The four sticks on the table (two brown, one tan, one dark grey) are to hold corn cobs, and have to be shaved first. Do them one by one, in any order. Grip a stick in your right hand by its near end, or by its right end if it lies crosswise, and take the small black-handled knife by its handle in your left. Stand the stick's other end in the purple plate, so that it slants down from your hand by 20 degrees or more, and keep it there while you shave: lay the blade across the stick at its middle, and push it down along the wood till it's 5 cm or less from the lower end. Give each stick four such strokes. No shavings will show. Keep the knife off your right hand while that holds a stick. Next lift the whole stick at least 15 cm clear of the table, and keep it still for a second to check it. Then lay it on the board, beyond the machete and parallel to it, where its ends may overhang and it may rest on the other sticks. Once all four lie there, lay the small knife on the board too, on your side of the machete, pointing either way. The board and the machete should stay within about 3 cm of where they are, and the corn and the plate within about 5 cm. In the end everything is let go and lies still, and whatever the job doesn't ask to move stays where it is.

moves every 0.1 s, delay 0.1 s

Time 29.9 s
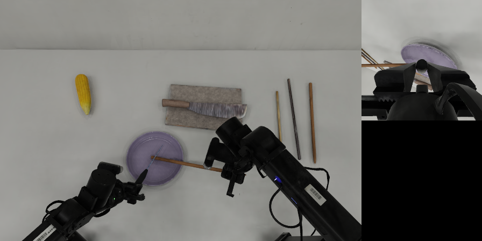C563 R531686302491600504465500406010 L465702296548575545412542524020

L521483492503510498490
L522483492502510498490
L526482491502511498490
L524483492502509498490
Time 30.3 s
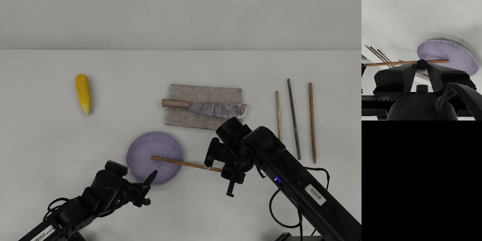C563 R531686302491600504465500406010 L473694293556571542418544536020

L525482493501509499490
L527480493501509499490
L525482494501508499490
L521498491498508502490
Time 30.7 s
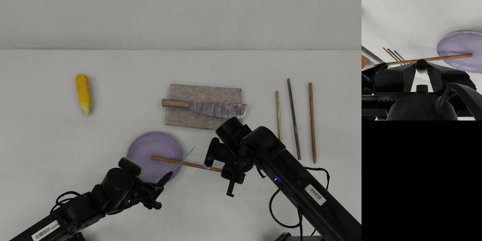C563 R531686302491600504465500406010 L484687290563569536424545547020

L519512488495509506490
L507515492496505506490
L495513498497501504490
L480516504498495503490
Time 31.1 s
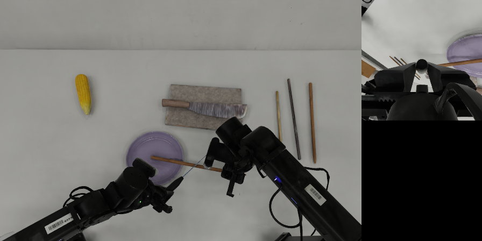C563 R531686302491600504465500406010 L489689288563573528426544551020

L470523506497492503490
L472521506498492503490
L473520506497491503490
L470522508497490504490
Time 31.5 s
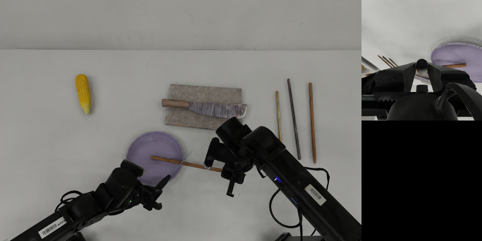C563 R531686302491600504465500406010 L480695290558575533420543543020

L474520507497491503490
L474520508497490503490
L472520509496489503490
L476517507497491503490
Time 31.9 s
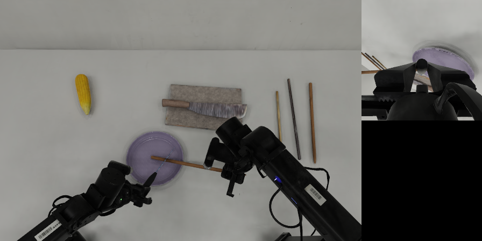C563 R531686302491600504465500406010 L470701294551577538414542530020

L485506504500494501490
L490497503502496499490
L491491498504497498490
L491491493504498498490
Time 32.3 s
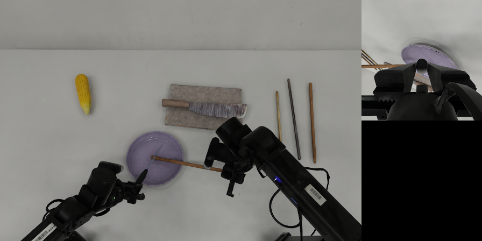C563 R531686302491600504465500406010 L465702295548576544412542523020

L492494490502499498490
L493497491501499499490
L494498493501499499490
L494499494
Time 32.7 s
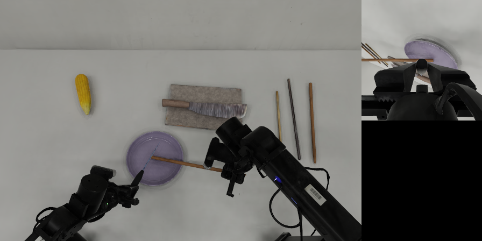C563 R531686302491600504465500406010 L463698293551571548414545525020

L495499494501499500490
L495499494501499500490
L495498494501499500490
L496500496
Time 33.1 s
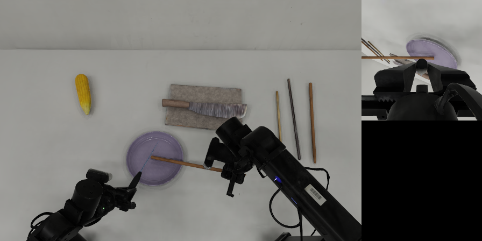C563 R531686302491600504465500406010 L461696291552569550415545526020

L497502498
L498502499
L499502500
L499502500
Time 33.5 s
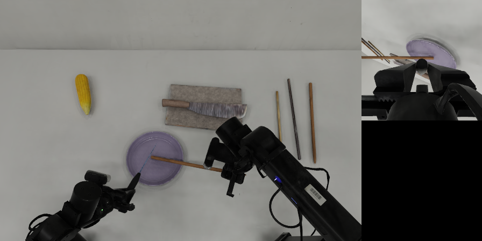C563 R531686302491600504465500406010 L461696290552569551414545525020

L499502500
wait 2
L493497486500502499490
L488493473500504499490
L490496478500503500490
R501498503501499502490 L500493476499506500490
R501496505502498504490 L507486471500509498490
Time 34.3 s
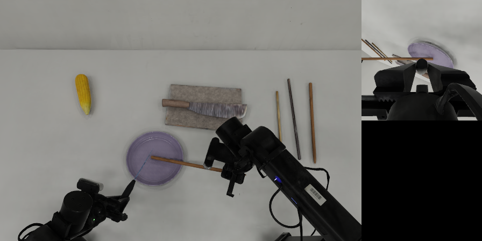C563 R531686302491600504466500406010 L458694283553569549415545528020

R500494505502497506490 L508483470500510497490
R500491508504495510490 L515485480500508498490
R500489510505494512490 L521488488499507499490
R499491508505494511490 L521489495500505498490
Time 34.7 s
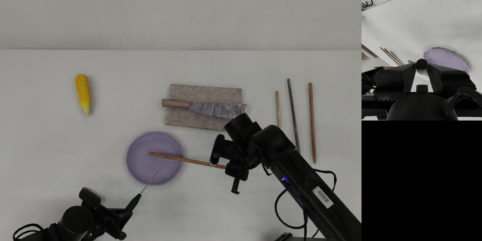C563 R533683304483598507468502405010 L463688273562567541422548540020

R499491509505493512490 L511493499
R500489510506493514490 L504496501
R499490508505494511490 L501498501
R497492507504494510490 L501498501
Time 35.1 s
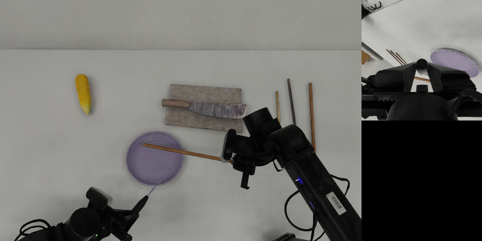C563 R534679308468594512474504404010 L467687272564567538424549542020

R498493507503495509490 L501498501
R498492507504495509490 L501498501
R498492505504495508490
R498494503503496507490
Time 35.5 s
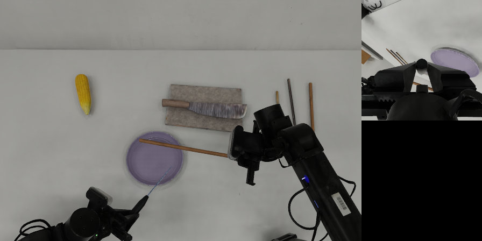C563 R534677310459590514478506403010 L467686272564566539424549542020

R498495503502497507490
R498494504502497507490
R498494505503496507490
R497496503502497505490
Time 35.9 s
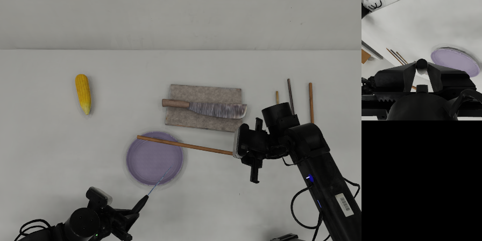C563 R535675312453587516480507402010 L467686272564566539424549542020

R497497501501498503490
R497499500
R498499500
R498499500
R497499500
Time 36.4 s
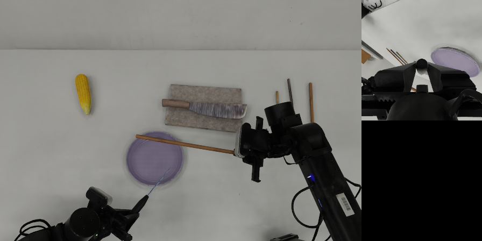C563 R535674312450585516482508402010 L467686272564566539424549542020

R498499500
hold
hold
hold
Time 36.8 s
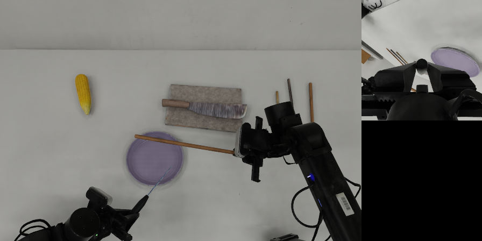C563 R534674312449585516482507402010 L467686272564566539424549542020

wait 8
R504505513501500500490
R508510525503499500490
R510513534504498499490
R510512535505498499490
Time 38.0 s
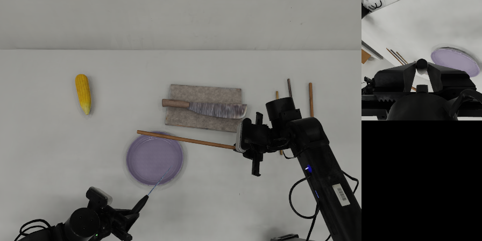C563 R536677318449585517483509402010 L467686272564566539424549542020

R510512535505498500490
R507508524504499500490
R507509524504498500490
R508510529504498499490
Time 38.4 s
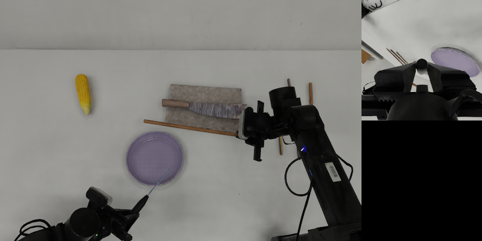C563 R539681330449584520484514402010 L467686272564566539424549542020

R511514535504498499490
R508510524503499499490
R507509523503499500490
R508510528504499500490
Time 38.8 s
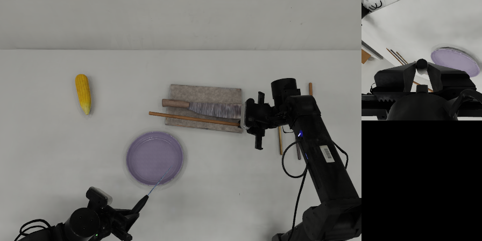C563 R542685340450583523486518403010 L467686272564566539424549542020

R511514535504499499490
R508510524503499499490
R507510523503498499490
R508511528503498499490
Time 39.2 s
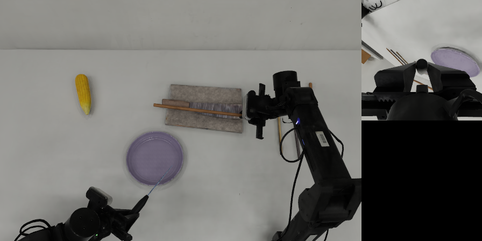C563 R546689351450582527487523404010 L467686272564566539424549542020

R511515535503499499490
R508511523
R507510523503499500490
R508511528503498500490
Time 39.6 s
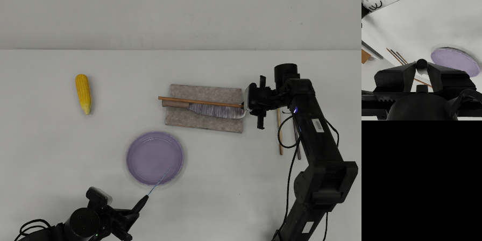C563 R549693362450582529489527405010 L467686272564566539424549542020

R511516534503498500490
R508513522
R507512521502499500490
R507512527503499500490
